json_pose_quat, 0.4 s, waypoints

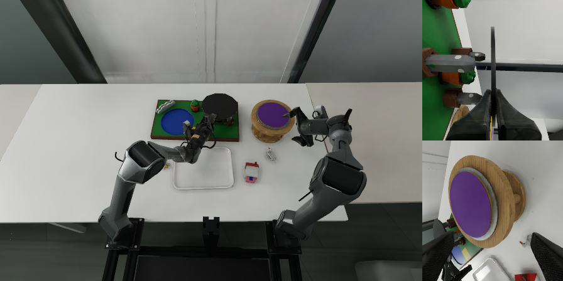R 382 -352 159, 53 36 -77, -63 -44 -64, 100. L 455 -30 129, 90 -43 -8, 8 -3 100, 5. Camera -137 -21 907, 52 0 -86, 0 -100 0
{"right": {"position": [0.382, -0.352, 0.159], "rotation": [0.303, -0.833, 0.434, -0.160], "gripper": 0.100}, "left": {"position": [0.455, -0.030, 0.129], "rotation": [0.574, 0.620, 0.396, 0.358], "gripper": 0.005}}

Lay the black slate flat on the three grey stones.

{"right": {"position": [0.394, -0.367, 0.157], "rotation": [0.295, -0.836, 0.436, -0.154]}, "left": {"gripper": 0.000}}
